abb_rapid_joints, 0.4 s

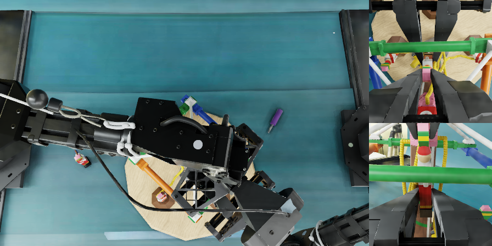R joints 39 30 28 81 -94 -34, -78 -39 150, 71 69 13, 69 -72 4, 12. L joints -10 32 -42 -1 95 35, -92 -48 221, -2 -9 -100, -69 72 -5, 8. Camera -160 12 775, 28 -1 -96, 0 -100 1
T_ROB_R: MoveAbsJ [39.0,30.4,27.7,80.6,-93.6,-33.6], vmax, fine, tool0;
T_ROB_R: g_MoveTo 11.7;
T_ROB_L: MoveAbsJ [-10.3,31.5,-41.9,-0.6,94.9,34.7], vmax, fine, tool0;
T_ROB_L: g_MoveTo 7.6;

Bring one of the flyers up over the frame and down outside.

T_ROB_R: MoveAbsJ [39.0,30.7,27.6,80.5,-94.0,-33.3], vmax, fine, tool0;
T_ROB_R: g_MoveTo 25.4;
T_ROB_L: MoveAbsJ [-10.1,31.8,-42.0,-0.6,95.6,34.9], vmax, fine, tool0;
T_ROB_L: g_MoveTo 1.8;
